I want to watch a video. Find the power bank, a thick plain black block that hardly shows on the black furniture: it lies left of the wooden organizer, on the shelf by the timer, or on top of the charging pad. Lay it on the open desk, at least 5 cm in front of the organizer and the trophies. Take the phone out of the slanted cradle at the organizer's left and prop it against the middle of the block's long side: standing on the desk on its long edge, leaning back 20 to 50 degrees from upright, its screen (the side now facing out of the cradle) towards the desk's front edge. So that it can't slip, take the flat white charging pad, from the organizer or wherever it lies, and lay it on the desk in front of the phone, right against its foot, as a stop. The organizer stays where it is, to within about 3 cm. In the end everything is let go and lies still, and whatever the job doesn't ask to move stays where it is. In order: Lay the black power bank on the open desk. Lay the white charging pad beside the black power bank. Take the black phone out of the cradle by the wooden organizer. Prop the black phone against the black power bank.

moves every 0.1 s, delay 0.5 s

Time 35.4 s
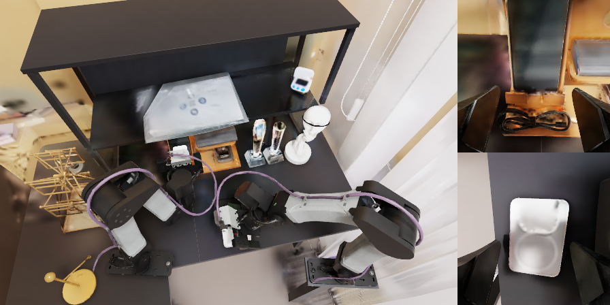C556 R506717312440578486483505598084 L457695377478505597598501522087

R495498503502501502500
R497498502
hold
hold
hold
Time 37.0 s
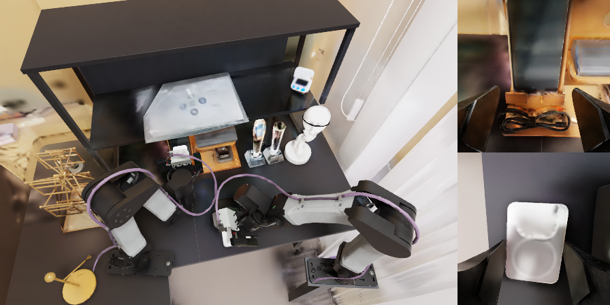C556 R504719313438578487480500598066 L457695377478505597598501522087

R499497500
R498497498
R498497498
R498497499
R498498500
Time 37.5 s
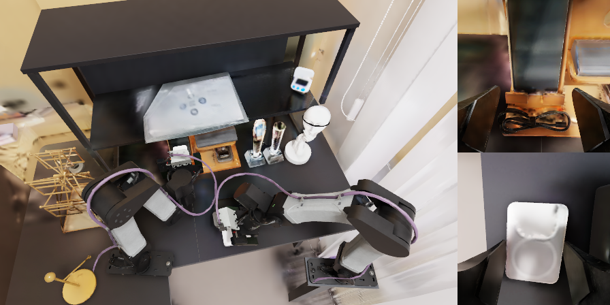C556 R505719314439578487479500598066 L457695377478505597598501522087

R498498500
R498498501
R499498501
R499499501
hold
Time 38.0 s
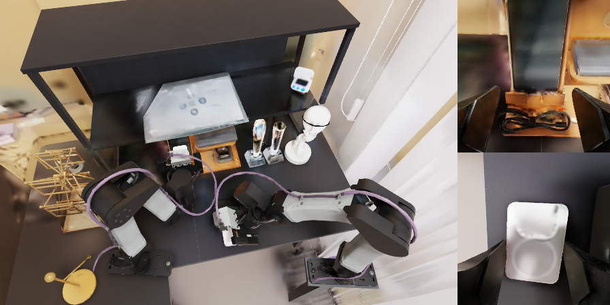C556 R505718313439578485477501597066 L457695377478505597598501522087

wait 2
R499499501500498501490
R499499501500497501490
R499500501500495500490
R499500500500495500490
R501502498500496499490
R504504497499497498490
R504505497499498498490
R504505497
R503504498
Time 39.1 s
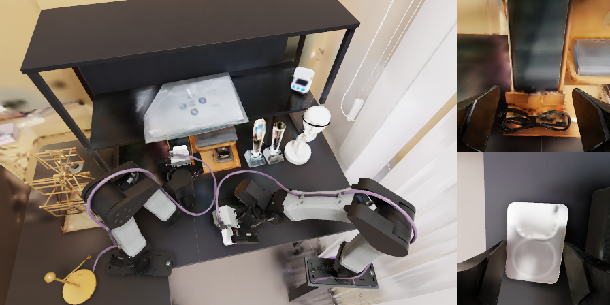C556 R503717314438576484475500597066 L456695377478505597598501522087

R502503499
R502502499500500499514
R501501500500500499507
R500500500500500500506
hold
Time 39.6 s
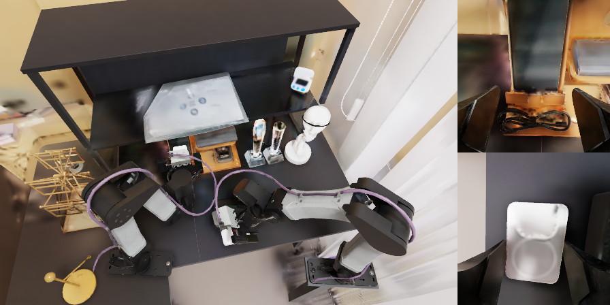C556 R504717313438577482473500596066 L456695377478505597598501522087

hold
hold
hold
R501499500500500499507
R501497500500500499507
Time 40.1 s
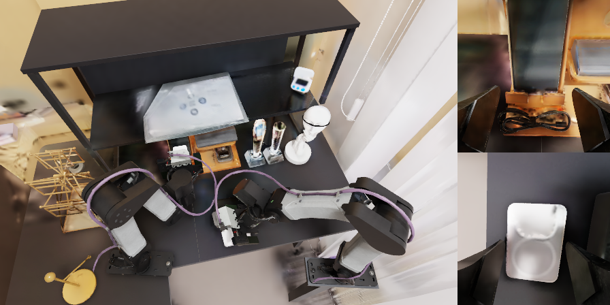C556 R504718313439577481472501596073 L456695377478505597598501522087

R501484500500500499505
R501472500
R503459501500501501500
R505450502499501502500
R507462500
R515467503495501501487 L499502504
R525471503491501501487 L498503507501499500500
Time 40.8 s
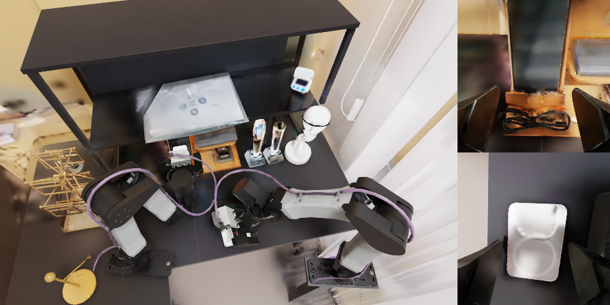C556 R504716313440578481472502596080 L456695377478505597598501522087

R527468506490502502492 L498504510
R526461507491501505488 L501501513502500498500
R527460504490500506488 L503497517504500497500
R529461504489499505492 L505496520505501497500
R529463502489499505489 L506496520505502497500
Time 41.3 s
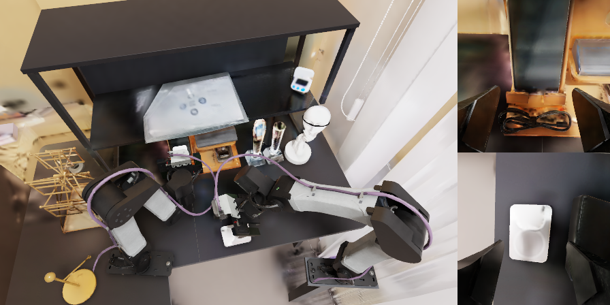C556 R507701318437575480476506597067 L455697377476507597597503524087

R527466499490498504489 L505494518504503497500
R525472494491497504493 L506492516504503497500
R521476492492497503500 L507493515504503498500
R518480491493497502500 L508494514504503498500
R514483492494497502495 L507494512503503498500
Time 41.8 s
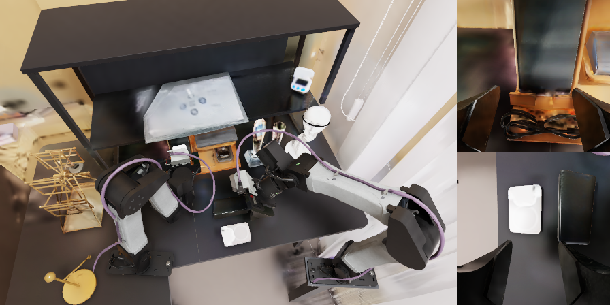C556 R516688326431568477481513597049 L453701381473507596596503526087

R512486492494498502495 L507493511503503499500
R510489492494498501500 L507493510503503499500
R509491492494498501500 L506493511503503499500
R508492493494498500500 L506493511503502499500
R508493494494499500500 L505494511503502499500
